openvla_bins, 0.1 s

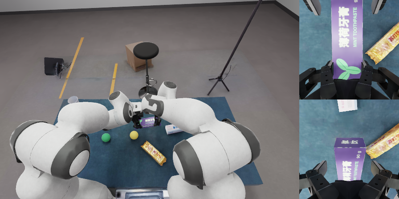R 31 132 1011, -22 64 74, 8 77 -64, 85. L -63 160 1033, 37 56 74, 7 78 -62, 47. Camera 1069, -3 -62 -79

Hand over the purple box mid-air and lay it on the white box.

128 129 130 128 128 128 254 128 128 128 128 128 128 18
